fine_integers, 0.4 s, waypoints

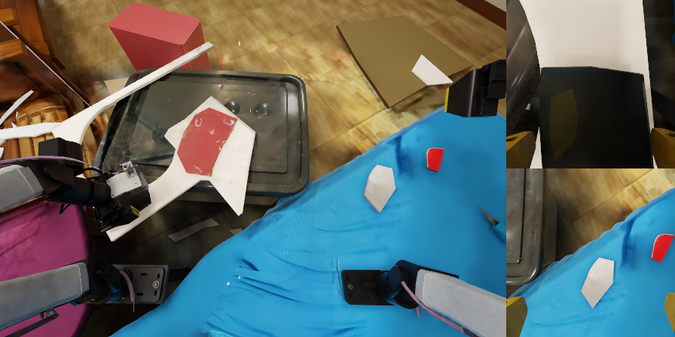R 277 -355 325, 49 0 -87, -1 -100 0, 94. L 201 340 16, 13 -21 -97, -85 -52 0, 77. Camera 53 -1 574, 40 1 -91, 1 -100 0
27674,-35474,32485,-30370,152,-8006,9440,20076,34000,1627,26223,-14702,3272,7688

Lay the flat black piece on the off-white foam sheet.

27670,-35471,32485,-30369,152,-8004,9440,19900,33518,1696,26014,-14692,3254,5490
